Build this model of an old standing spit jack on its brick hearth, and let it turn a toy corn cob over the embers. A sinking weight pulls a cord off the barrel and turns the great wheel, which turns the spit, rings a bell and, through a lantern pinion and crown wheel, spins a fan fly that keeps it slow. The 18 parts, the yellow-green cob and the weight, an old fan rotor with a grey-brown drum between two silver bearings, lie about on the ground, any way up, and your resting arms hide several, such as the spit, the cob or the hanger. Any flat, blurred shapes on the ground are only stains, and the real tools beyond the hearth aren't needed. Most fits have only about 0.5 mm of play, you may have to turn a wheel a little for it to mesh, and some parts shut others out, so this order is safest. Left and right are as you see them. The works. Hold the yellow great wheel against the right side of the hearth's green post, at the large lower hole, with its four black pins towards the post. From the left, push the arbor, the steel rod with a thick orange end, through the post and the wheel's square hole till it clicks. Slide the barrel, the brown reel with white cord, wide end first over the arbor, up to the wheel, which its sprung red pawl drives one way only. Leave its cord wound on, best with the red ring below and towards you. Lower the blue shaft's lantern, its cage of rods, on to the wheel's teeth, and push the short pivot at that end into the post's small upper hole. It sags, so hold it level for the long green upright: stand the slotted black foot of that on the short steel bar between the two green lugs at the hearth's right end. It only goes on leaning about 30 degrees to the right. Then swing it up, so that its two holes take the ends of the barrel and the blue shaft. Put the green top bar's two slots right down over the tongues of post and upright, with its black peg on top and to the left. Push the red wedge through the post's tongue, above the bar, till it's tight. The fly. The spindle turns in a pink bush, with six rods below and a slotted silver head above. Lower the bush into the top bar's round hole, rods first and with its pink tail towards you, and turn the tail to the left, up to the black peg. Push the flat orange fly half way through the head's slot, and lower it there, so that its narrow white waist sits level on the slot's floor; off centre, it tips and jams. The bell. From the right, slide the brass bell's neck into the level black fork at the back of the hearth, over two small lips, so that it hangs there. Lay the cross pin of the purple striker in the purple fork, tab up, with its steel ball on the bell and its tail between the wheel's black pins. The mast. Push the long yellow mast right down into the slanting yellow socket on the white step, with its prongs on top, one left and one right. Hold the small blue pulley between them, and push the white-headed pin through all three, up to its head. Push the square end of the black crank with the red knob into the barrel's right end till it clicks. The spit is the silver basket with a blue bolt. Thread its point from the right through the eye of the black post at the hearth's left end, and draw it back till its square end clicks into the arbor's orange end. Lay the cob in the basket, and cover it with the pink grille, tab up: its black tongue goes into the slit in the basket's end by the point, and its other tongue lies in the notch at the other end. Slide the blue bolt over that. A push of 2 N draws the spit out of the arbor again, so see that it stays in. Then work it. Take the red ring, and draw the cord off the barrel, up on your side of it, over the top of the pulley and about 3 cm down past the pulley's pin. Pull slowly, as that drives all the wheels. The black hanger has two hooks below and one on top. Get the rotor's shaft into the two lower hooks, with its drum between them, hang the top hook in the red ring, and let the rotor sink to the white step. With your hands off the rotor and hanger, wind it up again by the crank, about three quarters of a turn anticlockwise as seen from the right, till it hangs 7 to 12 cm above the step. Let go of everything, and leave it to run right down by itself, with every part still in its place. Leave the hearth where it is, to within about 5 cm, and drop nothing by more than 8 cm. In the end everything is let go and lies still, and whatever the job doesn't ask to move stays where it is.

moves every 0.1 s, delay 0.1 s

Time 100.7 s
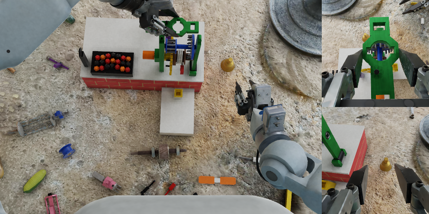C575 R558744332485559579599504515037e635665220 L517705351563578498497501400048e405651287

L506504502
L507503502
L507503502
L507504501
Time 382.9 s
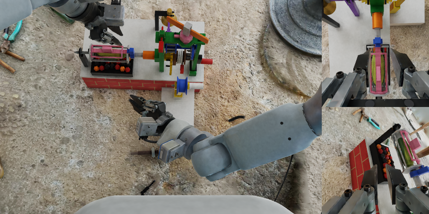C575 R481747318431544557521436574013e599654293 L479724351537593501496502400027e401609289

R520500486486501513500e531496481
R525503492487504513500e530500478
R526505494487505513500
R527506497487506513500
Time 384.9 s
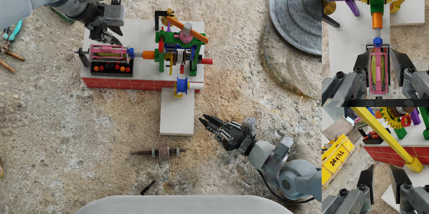C575 R530753309419520556555558559036e633661248 L479724351537593501496502400027e401609289

R504504519491505515506e492523484
R499502528492506516500
R494503530492505516500
R492502532493505516500
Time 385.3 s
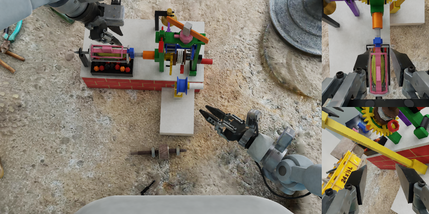C575 R529753318420509559543578546041e629669245 L479724351537593501496502400027e401609289

R492503532493506516500e479528498
R493503529493505515500e480526497
R496502526494505513500
R498502522495504509500
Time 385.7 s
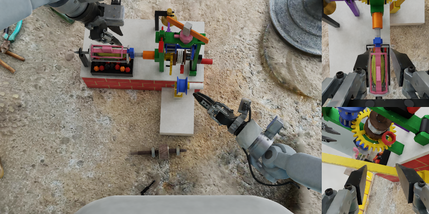C575 R525754329423499564527590534041e621678245 L479724351537593501496502400027e401609289

R499501512498502505500
R499500510499501504500
R499501511498502505500
R498500511498502505500
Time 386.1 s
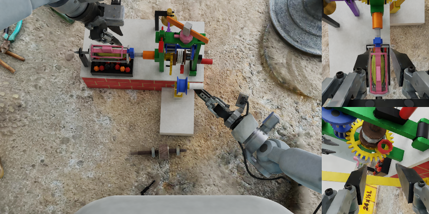C575 R523754334425496566521593530041e618682246 L479724351537593501496502400027e401609289

R498500509498501504500
R499500509498501504500
R499499509498502504500
R499499510499502504500
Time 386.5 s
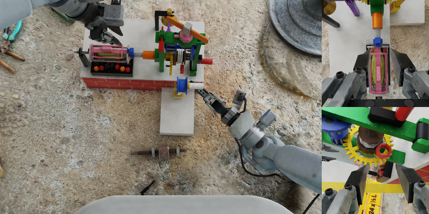C575 R522754336426494567516595526041e615684247 L479724351537593501496502400027e401609289

R500500507499501503500
R501501504
R502500502
R501499502
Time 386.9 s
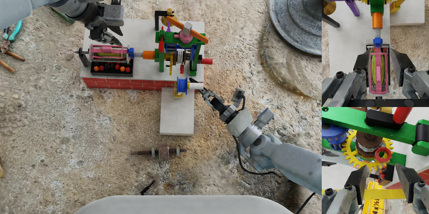C575 R522754338427493567514596525041e613685248 L479724351537593501496502400027e401609289

R501499502
R501499502
R501499502
R501498502
R501498502
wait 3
R498500505505501496500
R495501509510501491500
R492502512510501490500
R492503514509501490500
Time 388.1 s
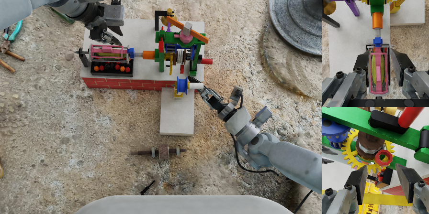C575 R520755341427493568524590536041e611686249 L479724351537593501496502400027e401609289

R495502508505500494500
R495501507
R495502507
R493501507
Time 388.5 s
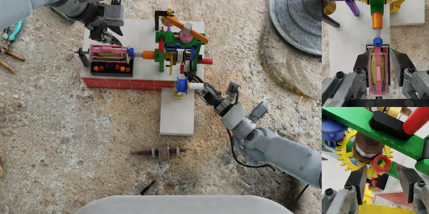C575 R518755344427493568527588538041e609687251 L479724351537593501496502400027e401609289

R495501504
R496501503
R495501504
R494501505
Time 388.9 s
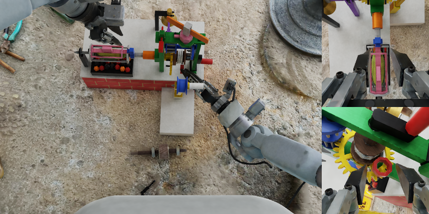C575 R516754346427493568527588538041e608688253 L479724351537593501496502400027e401609289

R494501505
R496501504
R498501502
hold
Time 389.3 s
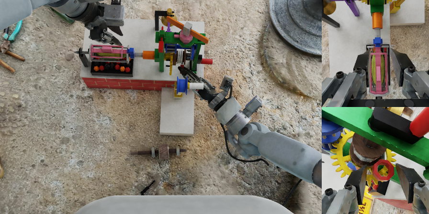C575 R514754347427493568527588538041e607688253 L479724351537593501496502400027e401609289

R500502499500500499460
R500502499500500499460
R500501500500500500469
R500500500500500500472
